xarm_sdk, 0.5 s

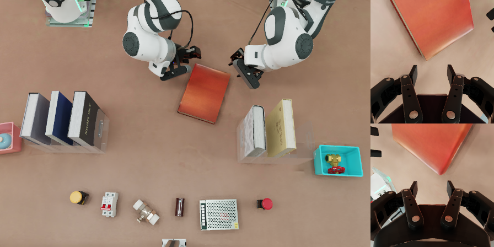R 271 59 75, -32 56 -76, 1 -80 -60, 59. L 316 230 71, -27 -41 -87, -61 -63 48, 56. Camera 868 37 1045, -31 -1 -95, -2 100 0
right.set_servo_cartesian([271.3, 59.1, 75.3, -141.9, 14.6, 11.8])
right.set_gripper_position(569)
left.set_servo_cartesian([315.8, 230.3, 71.3, 151.3, -4.6, -41.9])
left.set_gripper_position(540)

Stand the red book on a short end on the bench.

right.set_servo_cartesian([272.5, 59.2, 74.8, -141.8, 14.3, 12.0])
right.set_gripper_position(574)
left.set_servo_cartesian([318.4, 227.4, 72.5, 150.9, -5.0, -41.6])
left.set_gripper_position(539)
